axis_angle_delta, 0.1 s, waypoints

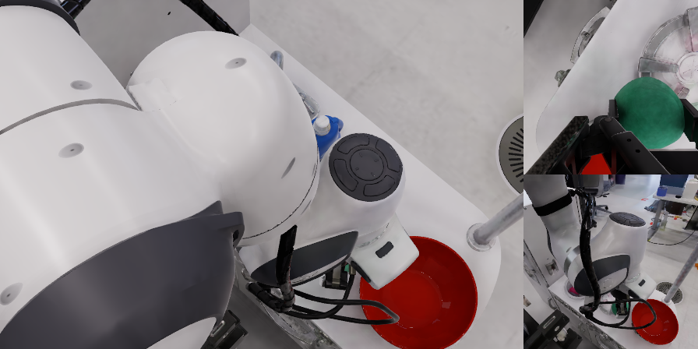R 548 -110 87, 1 1 -100, 77 64 1, 56. Camera 322 -206 1036, 23 24 -94, 72 -69 0

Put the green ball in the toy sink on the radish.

position: -1.1 0.5 1.4; rotation: -0.25 0.62 0.74 0.8; gripper: 1.6
